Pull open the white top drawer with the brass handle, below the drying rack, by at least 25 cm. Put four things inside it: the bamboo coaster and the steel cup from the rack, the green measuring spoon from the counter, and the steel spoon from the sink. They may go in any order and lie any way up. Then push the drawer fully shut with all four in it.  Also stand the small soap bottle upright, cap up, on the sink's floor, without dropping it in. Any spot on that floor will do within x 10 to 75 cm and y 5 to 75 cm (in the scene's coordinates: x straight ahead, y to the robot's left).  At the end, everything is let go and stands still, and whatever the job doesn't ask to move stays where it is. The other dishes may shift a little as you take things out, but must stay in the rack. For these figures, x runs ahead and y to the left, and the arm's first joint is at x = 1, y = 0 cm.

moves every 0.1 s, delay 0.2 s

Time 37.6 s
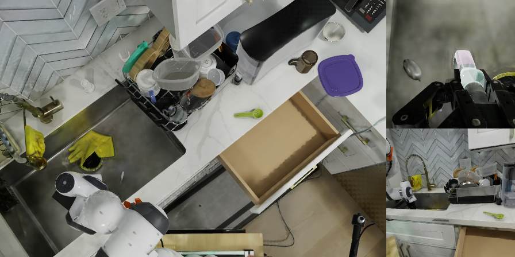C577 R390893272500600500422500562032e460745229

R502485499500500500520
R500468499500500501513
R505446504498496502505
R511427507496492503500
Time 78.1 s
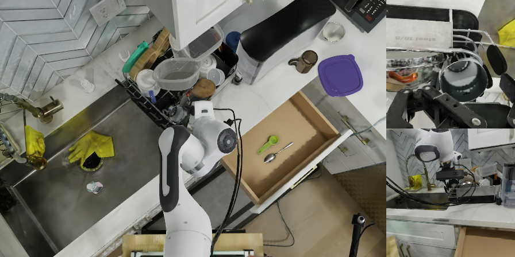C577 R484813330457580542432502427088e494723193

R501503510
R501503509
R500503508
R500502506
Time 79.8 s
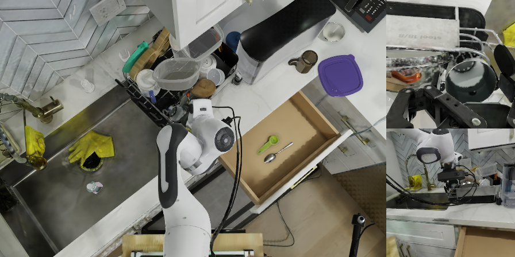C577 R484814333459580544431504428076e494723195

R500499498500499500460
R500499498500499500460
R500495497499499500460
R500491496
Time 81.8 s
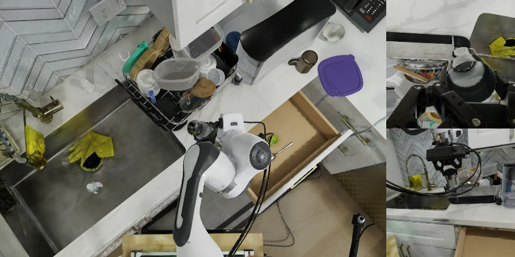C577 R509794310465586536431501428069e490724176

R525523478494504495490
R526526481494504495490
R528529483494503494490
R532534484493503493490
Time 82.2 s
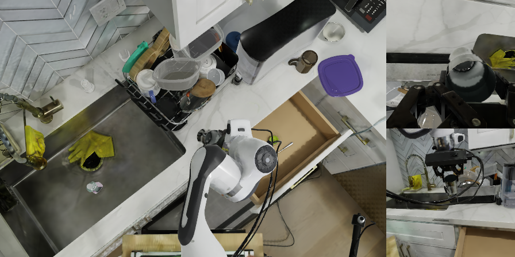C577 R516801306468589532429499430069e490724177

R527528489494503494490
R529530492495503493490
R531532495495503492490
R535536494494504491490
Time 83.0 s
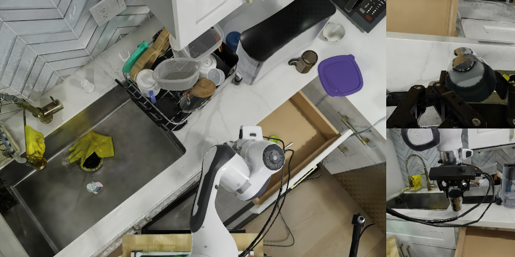C577 R532819299477595520426496433069e494723185

R527530498496504493490
R527532498496504493490
R527534499495504492490
R530538498495505492490
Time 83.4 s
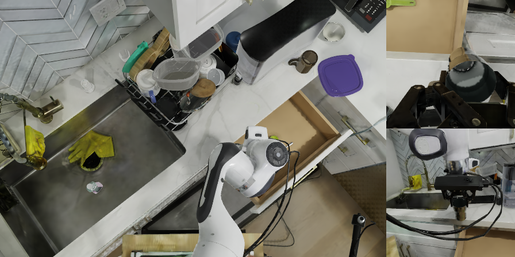C577 R540828298481597515425496434069e498723191

R524531499496505493490
R523534499496505493490
R524536499496505493490
R526540499496505492490
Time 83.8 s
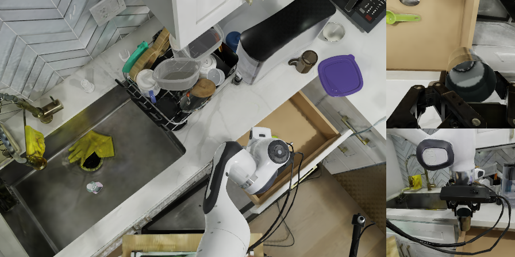C577 R546837298485598511424496436069e501724197

R521532499497504493490
R520535499497504494490
R519537499497504494490
R521541499496505493490
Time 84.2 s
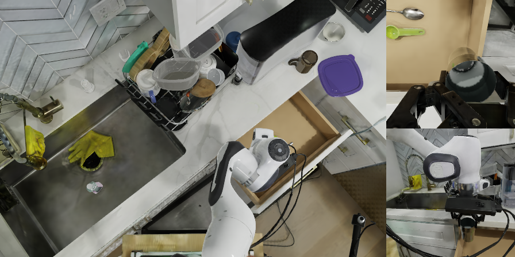C577 R551848297489599508422496437069e505725204

R518533499497504494490
R516536500497504494490
R516538501498504494490
R518542501498504493490
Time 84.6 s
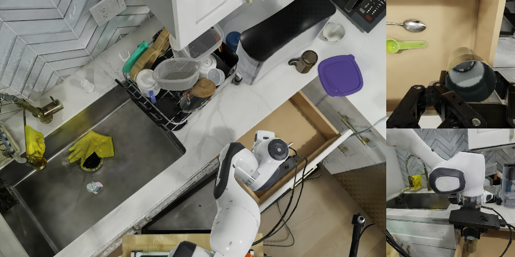C577 R556860295492600504421496439069e510728211

R514534501498504494490
R512533502498503494490
R509530503498503495490
R509527505499503495490
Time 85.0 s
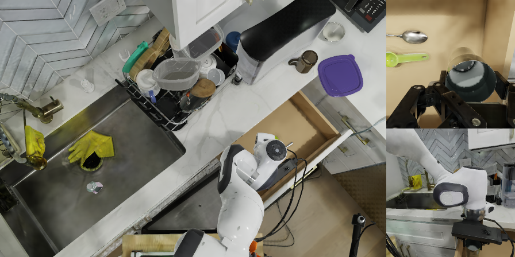C577 R559872294495600501419496441069e514731218

R508524506499503495490
R507517507500502495490
R505514507500502496490
R504511507501502496490
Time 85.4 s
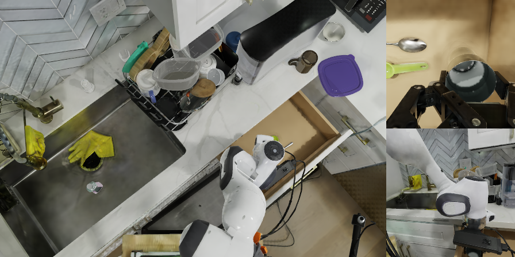C577 R560878293496600499419496442069e517733222

R503510507501502496490
R503509507501502496490
R502509506501501496490
R502509507501501496490
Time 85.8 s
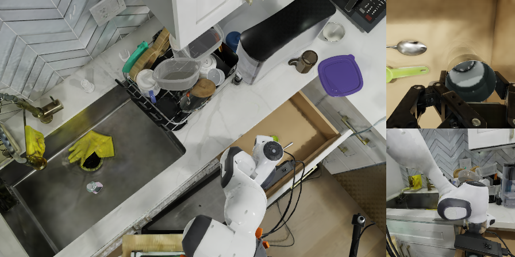C577 R561882293497600499419497442069e519735225

R502509507501501496490
R502506507501501497490
R502503507501501497490
R502503506501501497490
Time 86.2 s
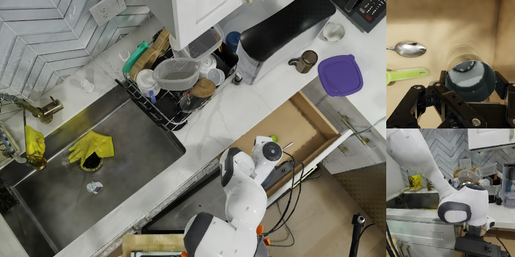C577 R561884294497600499419497442069e519736226

R501503505501501497490
R501503505501501497490
R501503505501501497490
R500503504500501497490
R500503502
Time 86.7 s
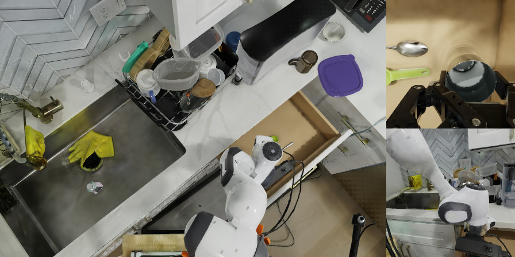C577 R561884295498600500418498442069e519736226

R500503501
R500503499
R500503499
R500503498
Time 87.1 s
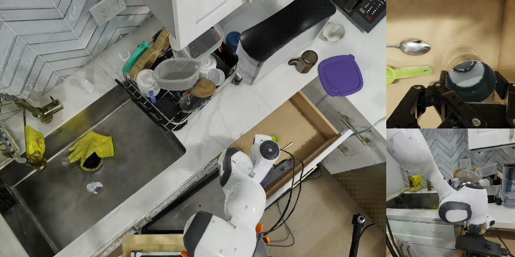C577 R561884296500600500418500443069e519736227

R500503498
R500503498
R500503498
R500503498
R500503498
R500502498500500500519
R500502498500500500519
R500490498500500500519
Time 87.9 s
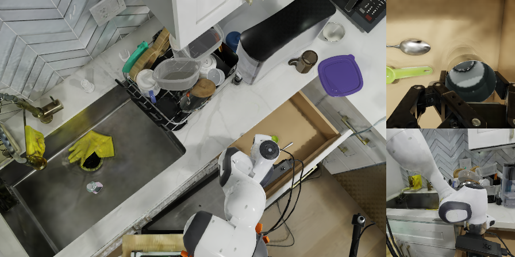C577 R561884296500600500418500443069e519736227

R500477499500500500513
R500455500
R499438500
R498443498
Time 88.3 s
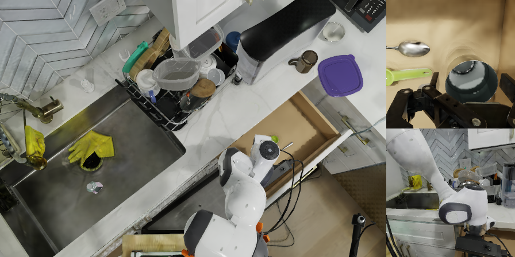C577 R562884296500600500418500443088e519736226

R496455495
R495471493
R494482492
R494487491
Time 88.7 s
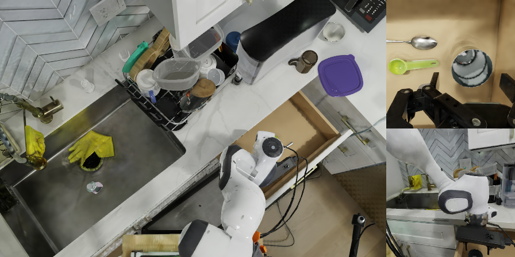C577 R563873297501600501418502443088e516733221

R494487492
R495487493
R496489495
R497492496
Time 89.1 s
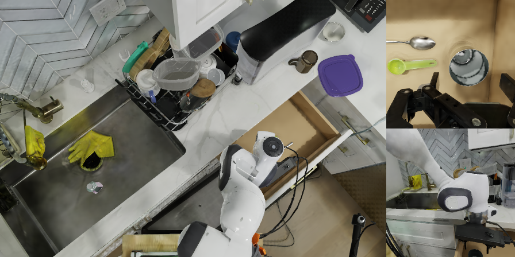C577 R562872296500600500418500443088e515732220

R498497497
hold
R500502500
R501503502
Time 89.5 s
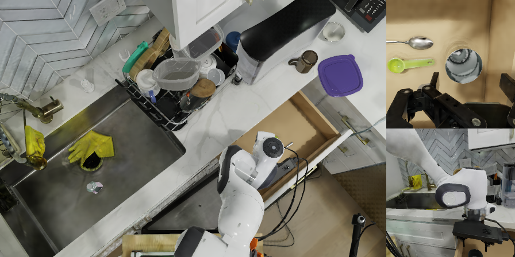C577 R561869295500600500418500443088e514730217

R502502503
R502502503
R502502503
R502502503
R502502503
R502502503
R498488508501498497460
R495475512501496493460
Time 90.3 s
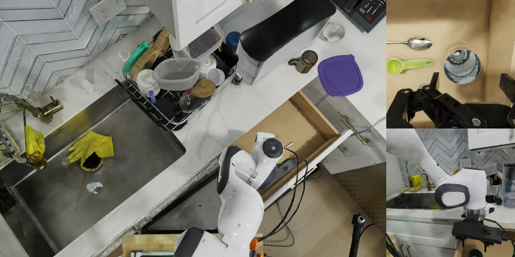C577 R561869294500600500418500443088e513730217

R484460524502493489460
R472449533503492485460
R462443537503492483460
R457442537503492483468
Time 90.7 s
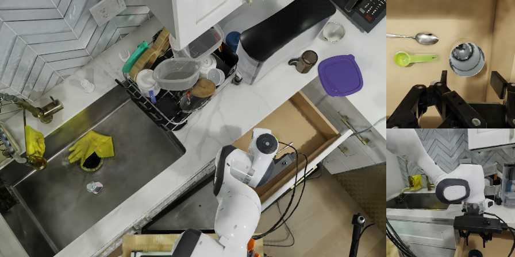C577 R559863301510600501422508438057e510729215

R457441532503492482477
R459440529504493482487
R461439523505494481500
R462437519505494481500
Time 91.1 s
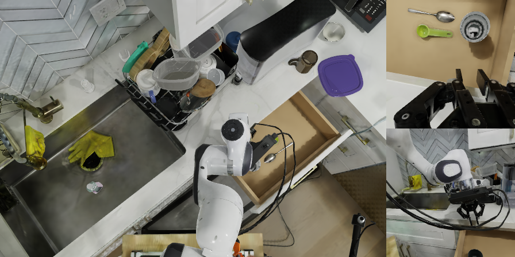C577 R546846313528596507432525431024e503726209

R462435514506495480500
R462433511507495480500
R461432509509495479500
R460433507510495479500
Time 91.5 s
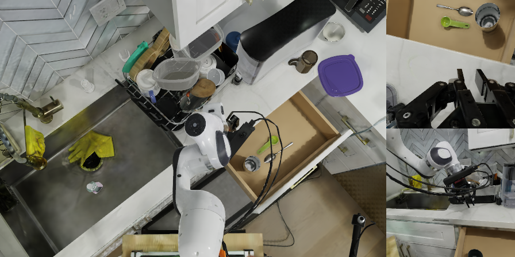C577 R533828321546587516444542429024e498724202

R458438507511494479500
R457443508512494479500
R458457512511494480500
R460468515511495482500
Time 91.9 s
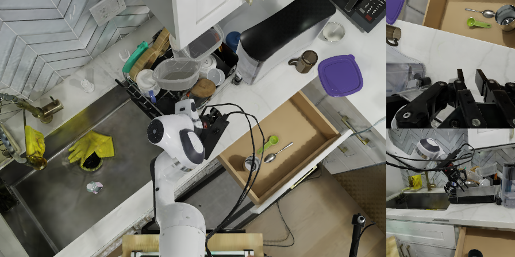C577 R519808326564570532464564432024e492723195

R466479516509496486500
R468490521509496488500
R469499526508495489500
R471505528507495490500
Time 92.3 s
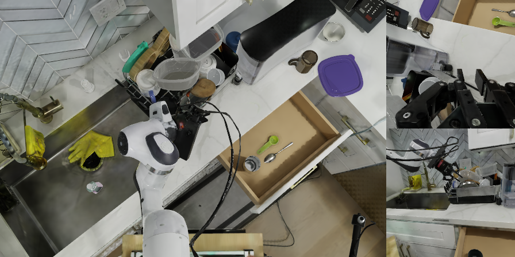C577 R509800329571557542478575437024e490724194

R475508525505497492500
R480509523504497493500
R485509521504498494500
R488509519504498495500
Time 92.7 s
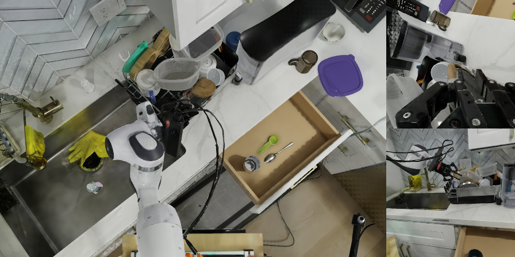C577 R501802337574545551490581443024e490724201

R490509516503498496500
R491508513502499497500
R492506511502499497500
R492505510502499497500
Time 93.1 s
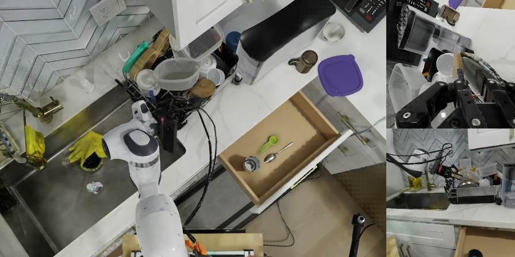C577 R499803341574540554495584445024e490725205

R492506509502499497500
R492506509502499497500
R494506506
R496504504
